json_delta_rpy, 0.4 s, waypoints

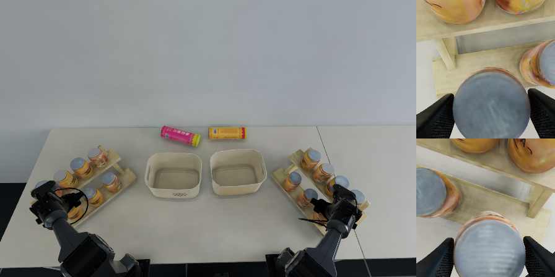R 168 -473 176, 25 -23 -94, -64 -77 2, 63. L 222 547 181, 26 23 -94, 62 -78 -2, 63. Camera -84 21 1085, 57 -3 -82, -4 -100 1

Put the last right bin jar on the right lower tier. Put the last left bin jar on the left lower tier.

{"right": {"position": {"x": 6.5, "y": -20.5, "z": -34.2}, "rotation": {"roll": 1.0, "pitch": -0.5, "yaw": -1.6}, "grip": 0.20}, "left": {"position": {"x": 8.2, "y": 18.9, "z": -38.1}, "rotation": {"roll": -0.5, "pitch": 0.1, "yaw": 1.5}, "grip": 0.21}}
